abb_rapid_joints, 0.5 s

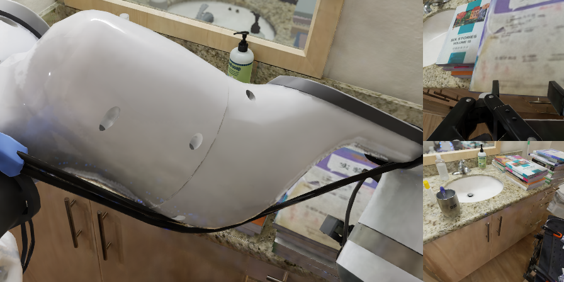R joints -80 0 -15 -125 51 107 90, 507 132 230, -3 76 -65, 85 -32 -42, 60. Camera 210 -266 813, 13 72 -68, 99 -10 8
MoveAbsJ [-80.5,-0.3,-15.2,-125.0,50.9,106.6,90.0], vmax, fine, tool0;
g_MoveTo 60.0;

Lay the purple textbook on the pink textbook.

MoveAbsJ [-83.6,5.4,-18.8,-126.1,61.5,98.7,103.4], vmax, fine, tool0;
g_MoveTo 59.8;
